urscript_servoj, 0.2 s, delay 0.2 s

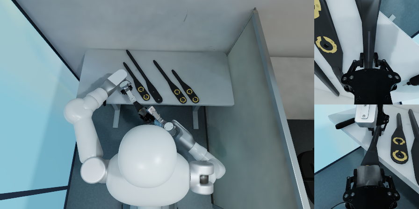R joints 15 28 -52 -107 30 28 -2, 411 73 24, 57 72 -41, 78 -62 0, 58. L joints -96 22 126 -56 -7 -23 -56, 568 205 16, 13 -4 -99, -58 81 -11, 24. Camera -4 -19 1202, 38 0 -93, 5 -100 2
servoj([0.2652, 0.4819, -0.9000, -1.8618, 0.5250, 0.4886, -0.0363]) # right
rq_move(45) # right
servoj([-1.6812, 0.3901, 2.1940, -0.9853, -0.1263, -0.4012, -0.9837]) # left
rq_move(166) # left

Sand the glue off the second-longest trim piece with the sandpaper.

servoj([0.3090, 0.4131, -0.9221, -1.7824, 0.5109, 0.4818, -0.0360]) # right
rq_move(109) # right
rq_move(215) # left
